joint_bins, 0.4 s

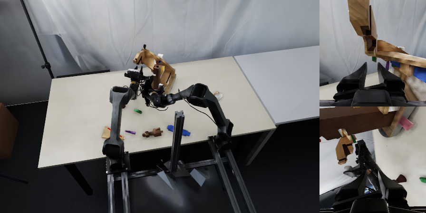R joints 57 121 -72 60 -37 65, 396 96 149, 88 36 -31, -37 10 -92, 30. L joints -20 136 -75 0 -63 0, 572 91 154, 93 -34 12, -34 -94 -3, 25. Camera -560 166 1146, 62 -12 -78, -18 -98 0

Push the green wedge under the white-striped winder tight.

128 128 128 128 128 128 79 128 133 115 130 136 127 0
